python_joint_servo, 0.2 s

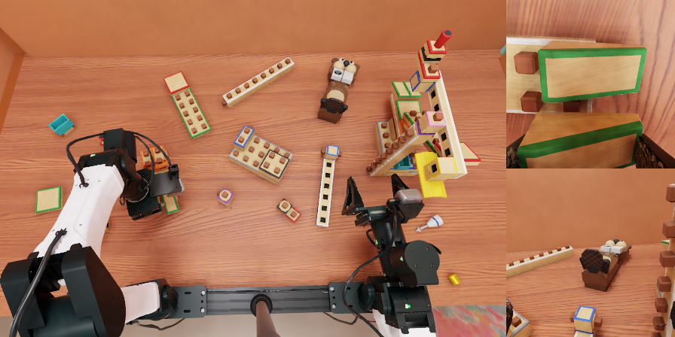R joints 2 1 1 -3 -4 6, 242 -233 189, 100 8 -4, 8 -99 -10, 96. L joints 10 89 55 -57 0 81, 243 291 64, -1 0 -100, -95 -32 1, 63. Camera 60 34 796, 34 -1 -94, -3 -100 0
right.servo_j([0.028, 0.016, 0.026, -0.058, -0.067, 0.103])
right.gripper.move(0.096)
left.servo_j([0.174, 1.545, 0.955, -0.992, 0.001, 1.418])
left.gripper.move(0.063)

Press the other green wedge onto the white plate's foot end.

left.servo_j([0.163, 1.547, 0.960, -0.992, -0.007, 1.414])
left.gripper.move(0.023)
